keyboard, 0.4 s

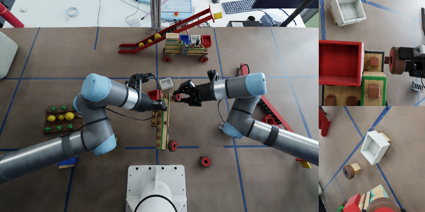R 95 577 242, -76 63 12, 52 72 -46, 52. L 17 572 179, 64 77 4, 77 -63 -11, 32. Camera 699, 1 95 32, 100 -1 0

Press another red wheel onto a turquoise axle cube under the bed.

R> w1 q1 j1 x40 L> x32
